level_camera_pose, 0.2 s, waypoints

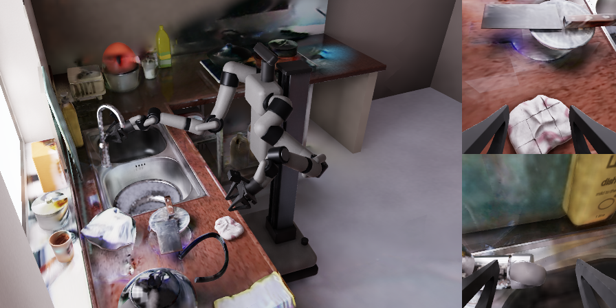R -587 1029 1656, -91 38 -16, -18 -1 98, 71. L -4 988 1126, -77 62 -13, -19 -3 98, 56. Base. Camera 1126, 0 56 83, 100 0 0
R353757664409538484482499598071 L499747532423562487481497598056 B500500500

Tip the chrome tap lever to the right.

R353757664409538483482499598072
